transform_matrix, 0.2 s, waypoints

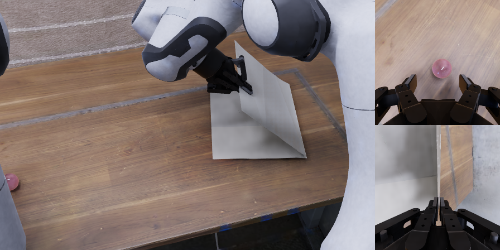R 561 -262 154, -22 -72 -65, -20 -62 76, 3. L 529 369 69, 26 -40 -88, -83 -56 1, 68. Camera -217 112 855, 69 -20 -70, -28 -96 0
right matrix: 0.955 -0.196 -0.224 0.561 -0.298 -0.623 -0.723 -0.262 0.002 0.757 -0.653 0.154; gripper: 0.003
left matrix: 0.503 -0.826 0.256 0.529 -0.725 -0.564 -0.396 0.369 0.471 0.014 -0.882 0.069; gripper: 0.068

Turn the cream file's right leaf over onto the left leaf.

right matrix: 0.956 -0.198 -0.218 0.559 -0.294 -0.616 -0.731 -0.264 0.010 0.763 -0.647 0.157; gripper: 0.000
left matrix: 0.517 -0.816 0.259 0.524 -0.721 -0.578 -0.382 0.369 0.461 0.011 -0.887 0.073
